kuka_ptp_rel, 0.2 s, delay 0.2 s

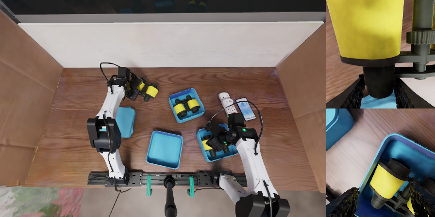R joints -7 70 49 -64 -19 -51, 204 -222 118, 11 30 -95, 70 -70 -14, 62. L joints -3 121 103 -55 6 27, 482 219 106, 29 -9 -95, -49 -87 -7, 34. Camera 65 28 898, 38 1 -93, 0 -100 -1

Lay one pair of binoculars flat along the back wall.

R: PTP_REL {A1 -0.72, A2 1.42, A3 1.21, A4 0.43, A5 3.88, A6 4.44}
R: GRIP(63.1)
L: PTP_REL {A1 1.29, A2 5.67, A3 8.57, A4 -1.31, A5 -0.62, A6 -5.29}
L: GRIP(0.0)
